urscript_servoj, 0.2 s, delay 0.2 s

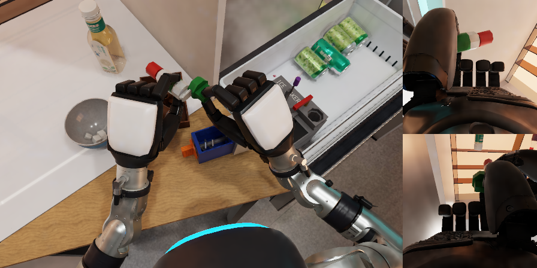R joints -7 -50 22 -27 -48 6 -48, 321 -52 213, 49 87 -4, 5 2 100, 11, tips -62 87 181, -68 116 186, -56 85 122, -74 95 117, -93 101 109. L joints -19 35 -29 -28 53 14 24, 356 -9 211, 66 -75 -9, -17 -4 -98, 29, tips -25 -71 196, -26 -121 201, -29 -83 134, -49 -88 131, -70 -93 128. Camera 72 19 630, 40 -10 -91, -25 -97 0
servoj([-0.1165, -0.8665, 0.3860, -0.4752, -0.8343, 0.1083, -0.8369]) # right
rq_move(227) # right
set_thumb([-0.062, 0.087, 0.181]) # right
set_index([-0.068, 0.116, 0.186]) # right
set_middle([-0.056, 0.085, 0.122]) # right
set_ring([-0.074, 0.095, 0.117]) # right
set_little([-0.093, 0.101, 0.109]) # right
servoj([-0.3380, 0.6098, -0.5020, -0.4939, 0.9183, 0.2480, 0.4227]) # left
rq_move(178) # left
set_thumb([-0.025, -0.071, 0.196]) # left
set_index([-0.026, -0.121, 0.201]) # left
set_middle([-0.029, -0.083, 0.134]) # left
set_ring([-0.049, -0.088, 0.131]) # left
set_little([-0.070, -0.093, 0.128]) # left

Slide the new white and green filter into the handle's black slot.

rq_move(255) # right
set_index([-0.067, 0.115, 0.186]) # right
servoj([-0.3737, 0.6339, -0.4882, -0.4623, 0.8462, 0.1944, 0.4075]) # left
rq_move(220) # left
